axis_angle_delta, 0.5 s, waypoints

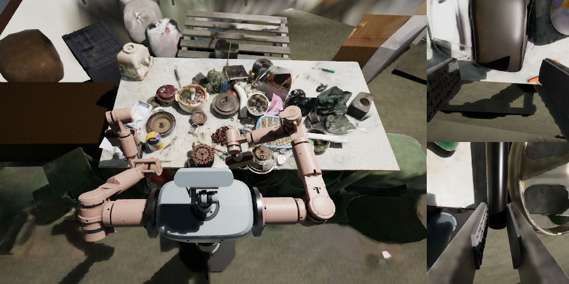R 340 -220 35, 14 -29 -95, 13 -94 31, 18. L 423 434 101, 1 3 -100, 2 -100 -3, 82. Camera -154 -8 1279, 46 -3 -89, -2 -100 2

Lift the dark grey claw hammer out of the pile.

right position: -0.1 0.5 0.9; rotation: -0.66 -0.06 -0.75 5.2; gripper: 0.0
left position: -0.2 -0.1 -0.1; rotation: -0.46 0.73 0.51 0.1
